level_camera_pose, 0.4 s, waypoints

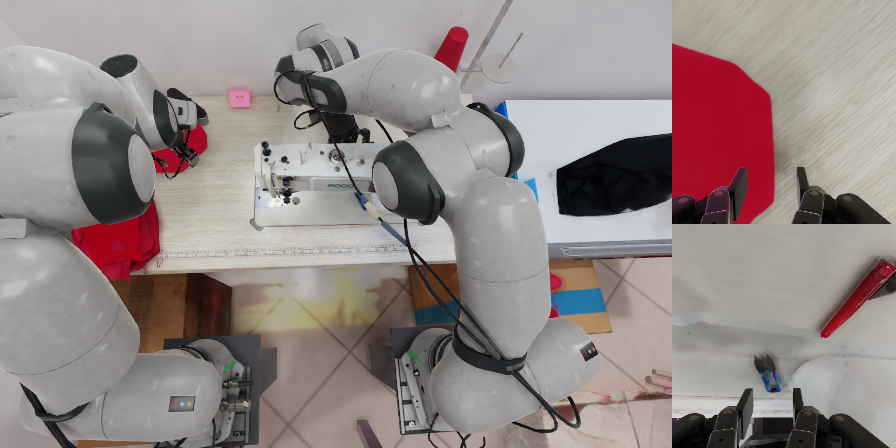R 90 858 441, 34 72 -60, 91 -11 39, 38. L -378 886 473, 0 100 0, 79 -1 -62, 45. Camera 919, 4 95 31, 100 -5 0
R523715360534572440591489539038 L406721368500600500579499438045

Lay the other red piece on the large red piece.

R524721358536562430592488537038 L406721368500600499579499438044
